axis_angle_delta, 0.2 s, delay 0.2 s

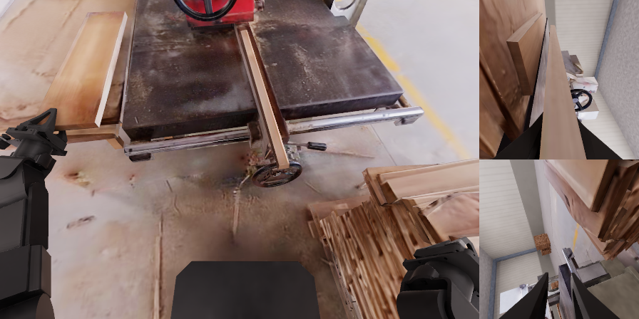R 277 -368 73, 57 -76 -31, -6 33 -94, 24. L 587 496 67, 100 -7 5, -5 -3 100, 21. Base. Camera 218 25 481, 50 0 -87, 0 -100 0

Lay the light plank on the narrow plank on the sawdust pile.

right position: -0.7 -2.5 -0.5; rotation: -0.22 -0.16 -0.96 1.8; gripper: 2.0
left position: 1.0 1.3 -1.2; rotation: -0.89 0.19 0.42 1.3; gripper: 0.0
base: 0.0 0.0 0.0
